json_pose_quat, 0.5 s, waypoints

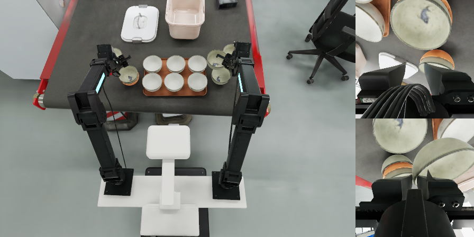R 598 -272 154, 68 9 -73, 23 91 33, 8. L 581 298 135, 65 -3 -76, -31 90 -30, 35. Camera -42 -40 937, 36 2 -93, 4 -100 -1
{"right": {"position": [0.598, -0.272, 0.154], "rotation": [0.348, 0.171, 0.914, 0.117], "gripper": 0.008}, "left": {"position": [0.581, 0.298, 0.135], "rotation": [0.334, -0.202, 0.916, -0.091], "gripper": 0.035}}

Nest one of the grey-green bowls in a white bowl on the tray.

{"right": {"position": [0.646, -0.184, 0.129], "rotation": [0.345, 0.115, 0.925, 0.114], "gripper": 0.000}, "left": {"position": [0.643, 0.415, 0.108], "rotation": [0.387, -0.347, 0.853, -0.050]}}
